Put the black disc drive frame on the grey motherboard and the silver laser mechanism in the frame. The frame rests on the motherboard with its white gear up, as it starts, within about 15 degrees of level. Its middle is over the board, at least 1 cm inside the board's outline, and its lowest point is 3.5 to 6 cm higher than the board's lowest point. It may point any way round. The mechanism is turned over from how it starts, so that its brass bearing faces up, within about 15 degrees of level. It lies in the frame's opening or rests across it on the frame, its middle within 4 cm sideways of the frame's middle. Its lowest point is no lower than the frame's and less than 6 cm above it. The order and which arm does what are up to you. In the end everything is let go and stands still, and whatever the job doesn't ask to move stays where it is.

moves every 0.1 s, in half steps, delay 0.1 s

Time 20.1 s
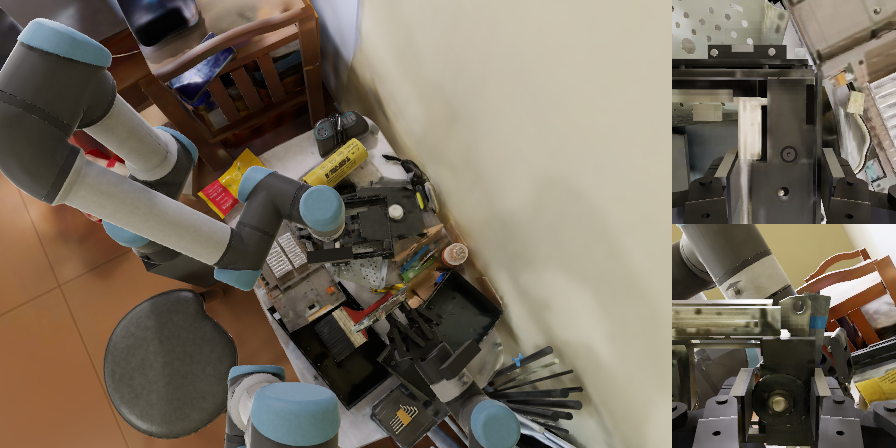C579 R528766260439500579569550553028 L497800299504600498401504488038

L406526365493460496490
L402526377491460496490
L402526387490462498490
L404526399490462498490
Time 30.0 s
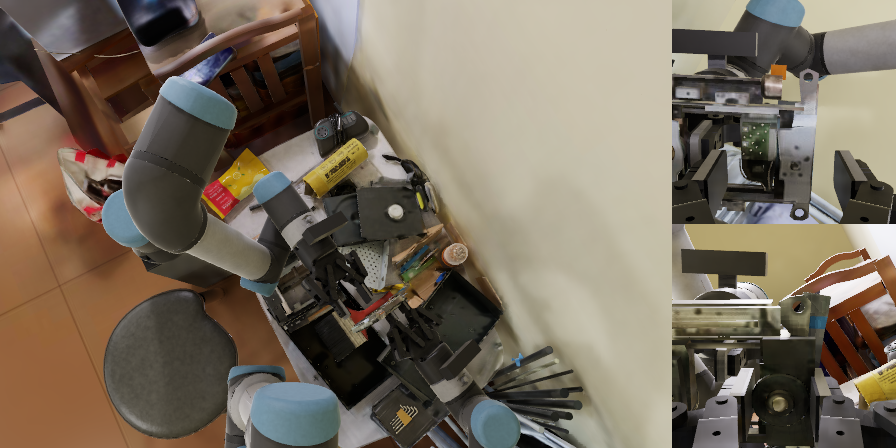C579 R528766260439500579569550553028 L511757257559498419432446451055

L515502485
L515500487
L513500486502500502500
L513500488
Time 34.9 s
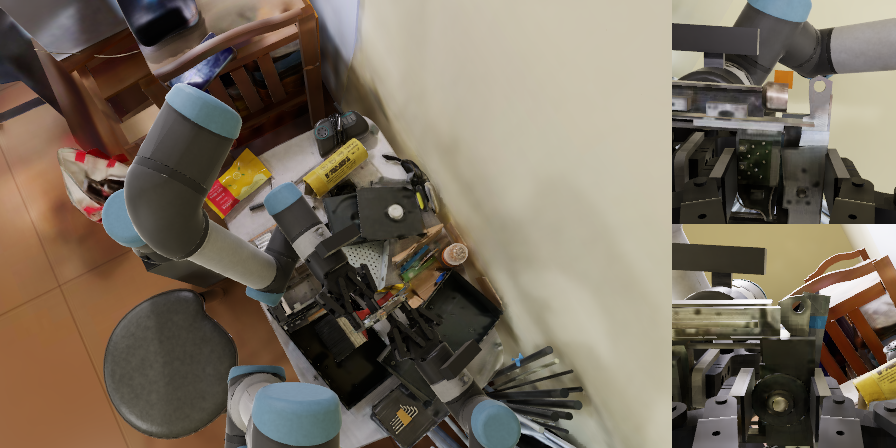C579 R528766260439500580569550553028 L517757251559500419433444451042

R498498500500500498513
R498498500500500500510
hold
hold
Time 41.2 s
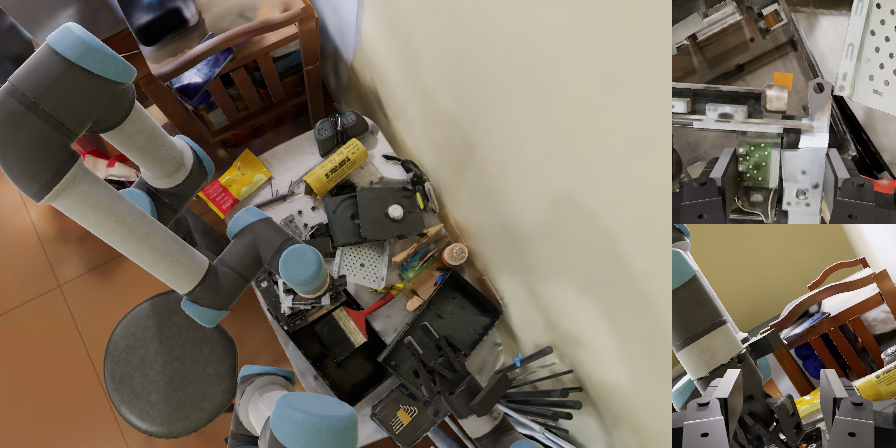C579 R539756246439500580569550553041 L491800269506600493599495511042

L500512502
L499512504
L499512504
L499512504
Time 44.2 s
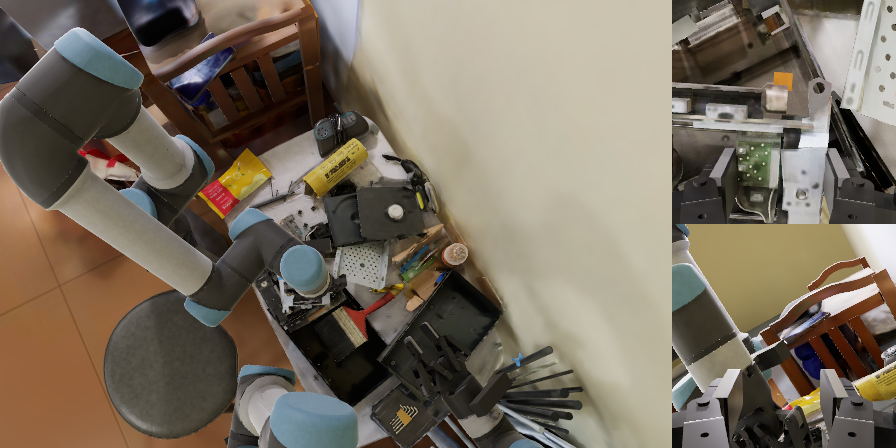C579 R539756246439500580569550553041 L492805270506600493599494512042

L500508500
L500508500
L500508500
L500508500
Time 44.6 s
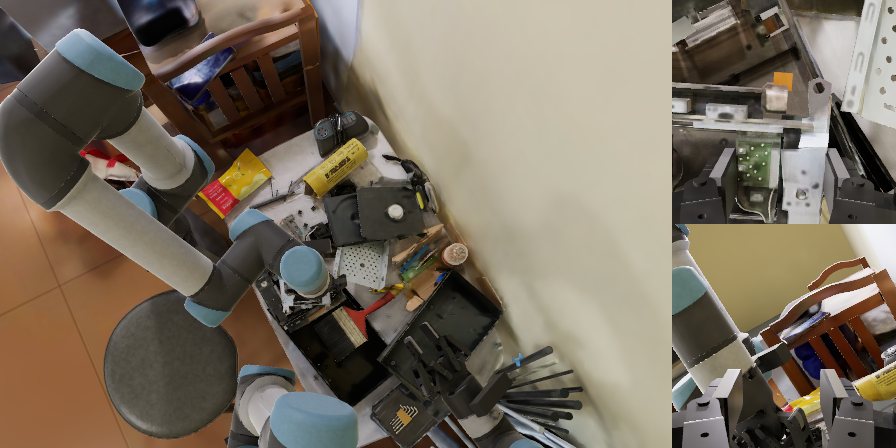C579 R539756246439500580569550553041 L492806270507600494599494512042

L500508500
L500508500
L500508500
L500508500
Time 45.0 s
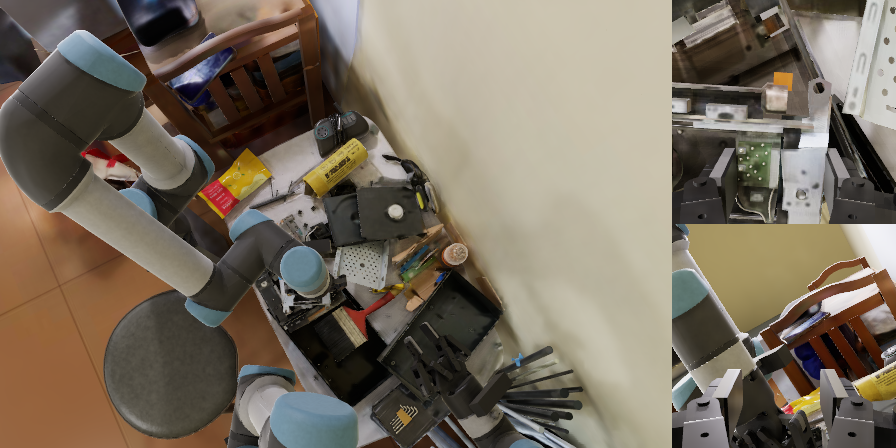C579 R539756246439500580569550553041 L492807270507600494599494512042

L500508500
L500500500
hold
hold
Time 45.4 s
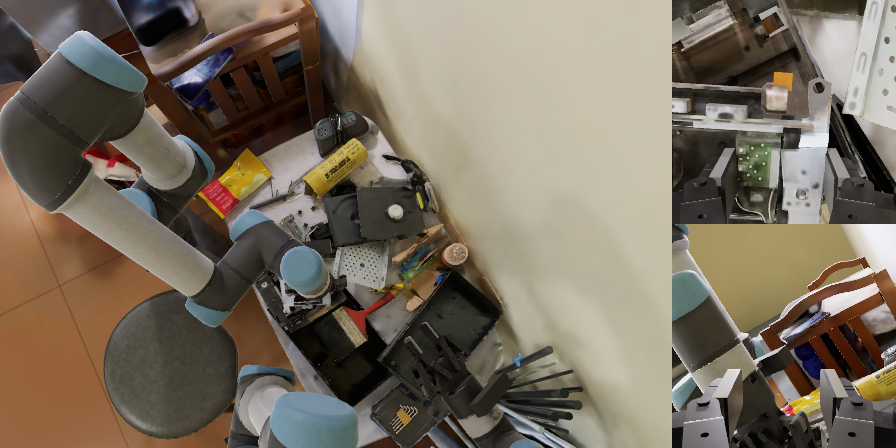C579 R539756246439500580569550553041 L492807270507600494599494512042

L500496500
L500494500
L502492500
L502490500
L502490498
L504492499
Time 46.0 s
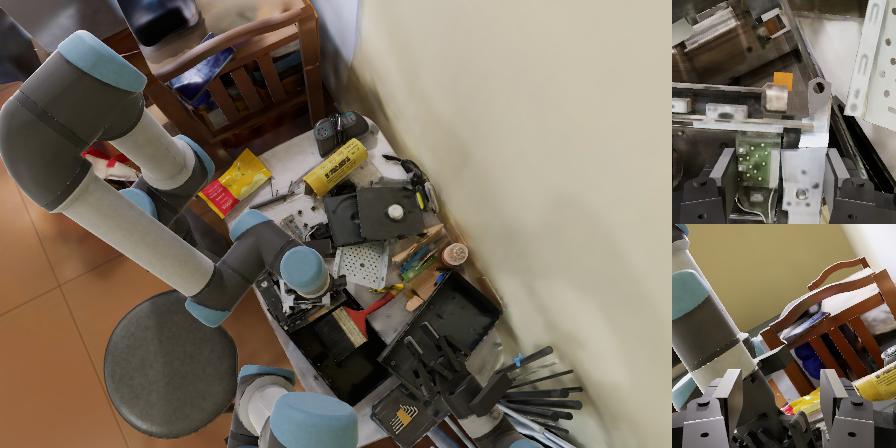C579 R539756246439500580569550553041 L492807270506600494599494512042

L504492499498500500514
L504494499498500500510
L504494499498500498510
L502494498500500498510
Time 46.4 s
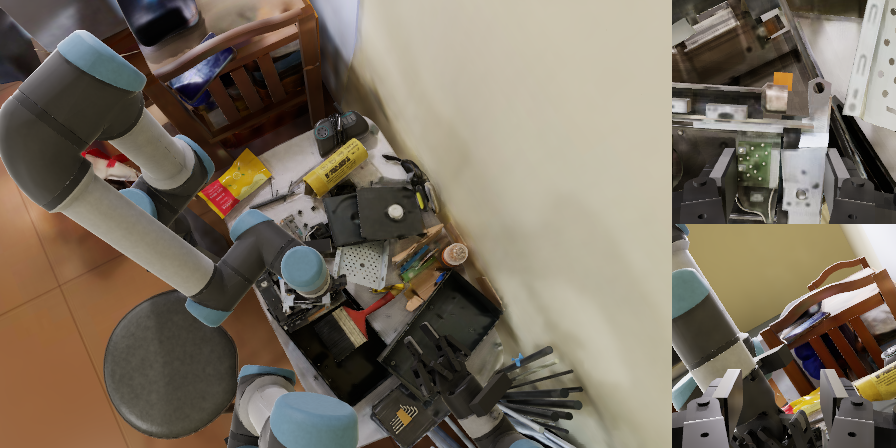C579 R539756246439500580569550553041 L492807270506600494599494512043

L502496498500500498507
hold
hold
hold
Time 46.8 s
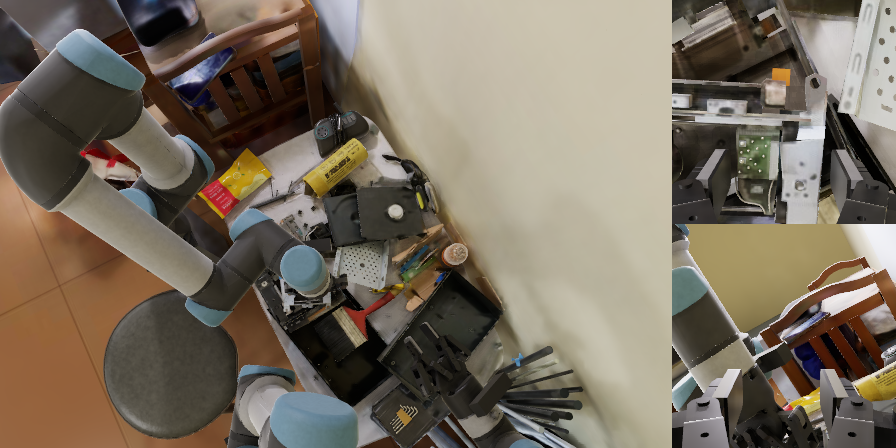C579 R539756246439500580569550553041 L492806270507600494599494512052

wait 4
L498482502
L495462503
L493426505
L493394507
L490366508
L490348508
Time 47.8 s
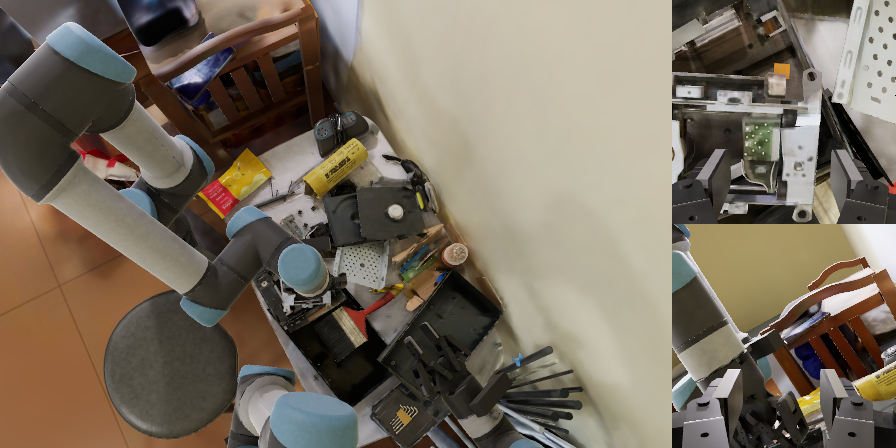C579 R539756246439500580569550553041 L492799270507600494599494512052

L490358508
L490372508
L493408507
L493440505
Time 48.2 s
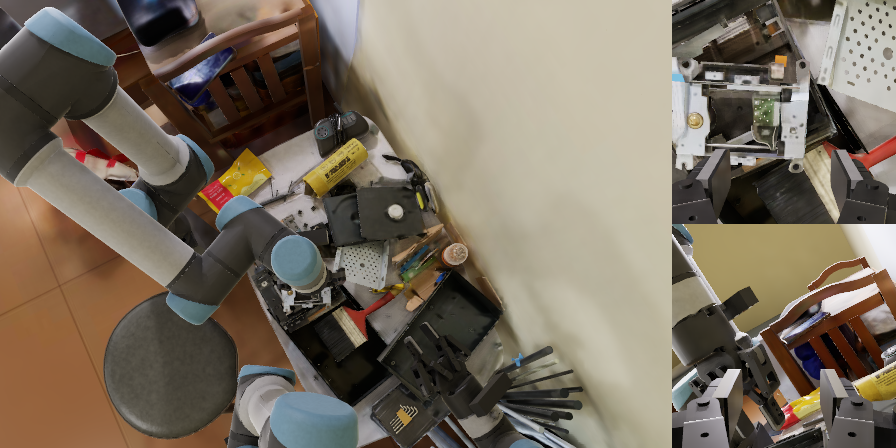C579 R539756246439500580569550553041 L491783271507600494599494512052

L495466503
L497484504
L500492502
hold
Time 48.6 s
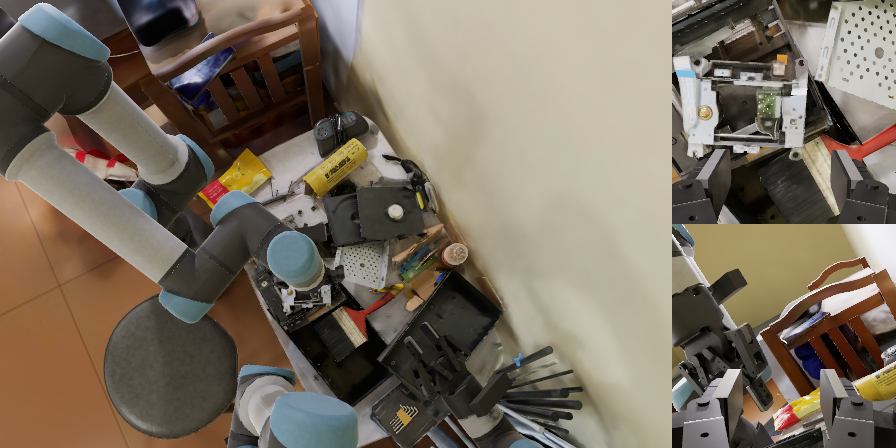C579 R539756246439500580569550553041 L490776271507600494599494512052

hold
hold
hold
hold
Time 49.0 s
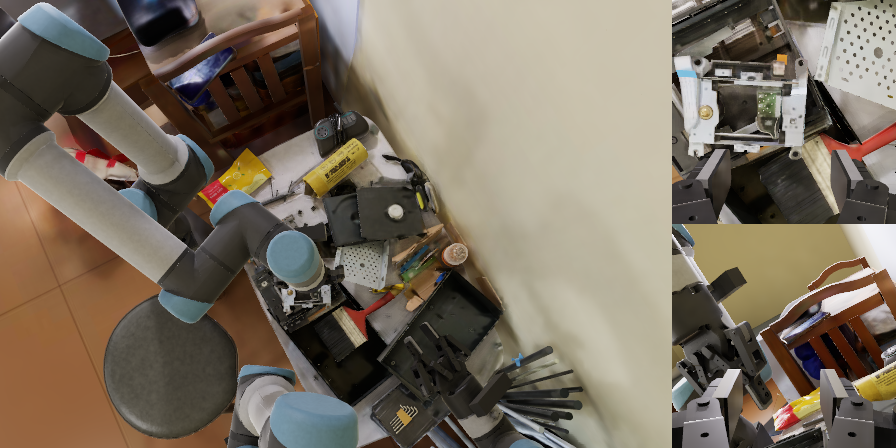C579 R539756246439500580569550553041 L490776271507600494599494512052

hold
hold
hold
hold
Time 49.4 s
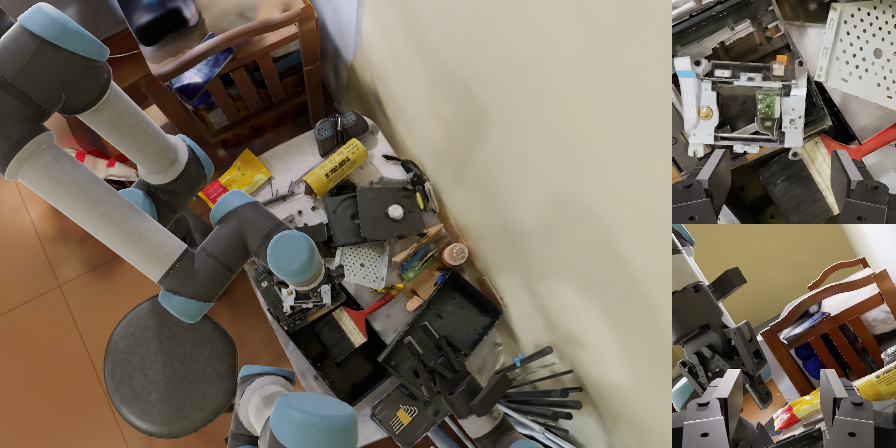C579 R539756246439500580569550553041 L490776271507600494599494512052

hold
hold
hold
hold
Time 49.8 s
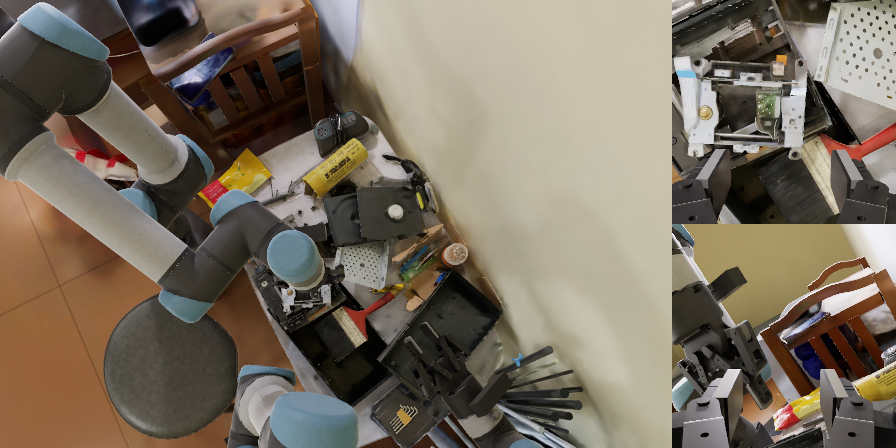C579 R539756246439500580569550553041 L490776271507600494599494512052

hold
hold
hold
hold
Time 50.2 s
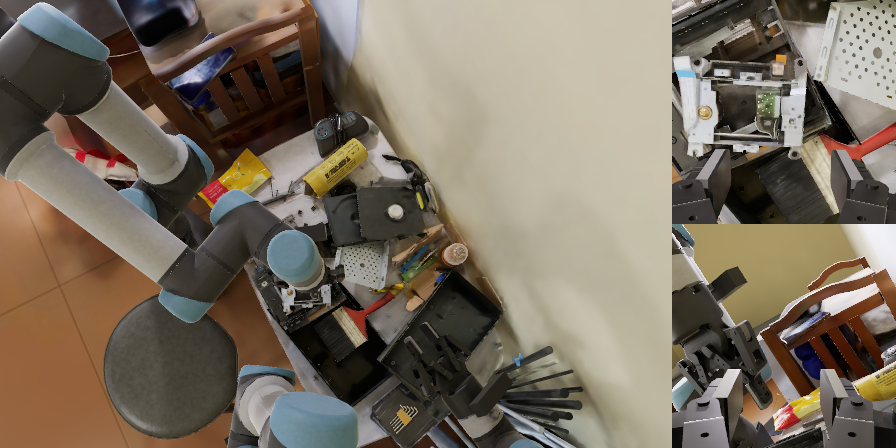C579 R539756246439500580569550553041 L490776271507600494599494512052

done
